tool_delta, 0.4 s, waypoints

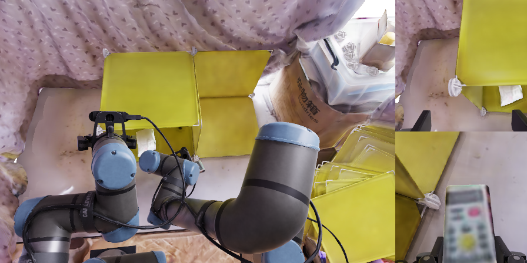R 7 1028 280, 43 89 14, 41 -5 -91, 57. L -234 658 279, -34 77 54, 94 30 17, 88. Camera 1113, 5 91 42, 100 -5 0

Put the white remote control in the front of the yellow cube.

R454480472509501484460 L500500500500500500500
